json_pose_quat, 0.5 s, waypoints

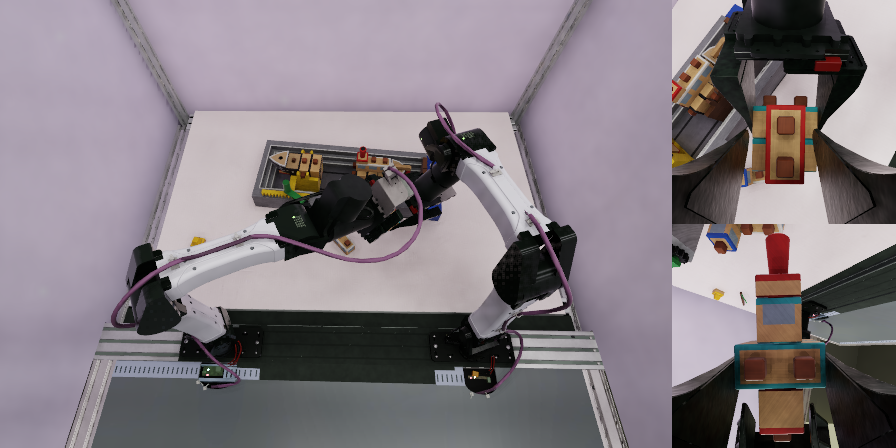R 254 -96 212, -7 51 -86, -84 -49 -22, 63. L 234 -76 262, 55 -71 -44, -83 -51 -22, 53. Camera -168 6 935, 48 2 -88, 2 -100 -2
{"right": {"position": [0.254, -0.096, 0.212], "rotation": [0.215, -0.849, 0.456, 0.159], "gripper": 0.063}, "left": {"position": [0.234, -0.076, 0.262], "rotation": [0.172, 0.711, -0.462, 0.502], "gripper": 0.053}}

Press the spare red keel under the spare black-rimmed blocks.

{"right": {"gripper": 0.022}, "left": {"position": [0.239, -0.078, 0.243], "rotation": [0.170, 0.713, -0.472, 0.489], "gripper": 0.013}}
